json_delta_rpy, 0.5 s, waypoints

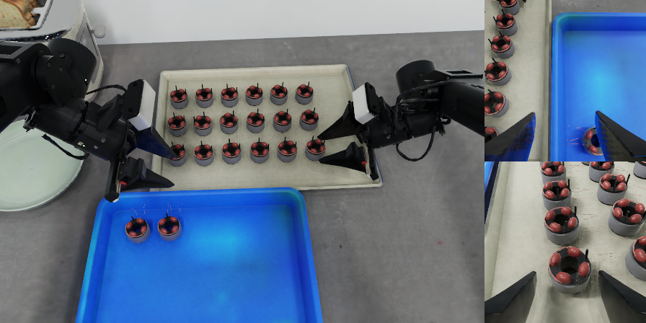R 511 -164 24, 11 83 -54, 99 -15 -3, 50. L 421 99 117, -4 -69 -72, -100 3 3, 48. Camera 74 14 604, 58 -4 -81, -7 -100 0

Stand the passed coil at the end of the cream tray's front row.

{"right": {"position": {"x": -6.7, "y": -55.2, "z": 62.4}, "rotation": {"roll": -0.4, "pitch": -0.6, "yaw": -0.3}}, "left": {"position": {"x": -0.1, "y": -0.3, "z": 0.0}, "rotation": {"roll": 0.1, "pitch": 0.0, "yaw": 0.0}}}
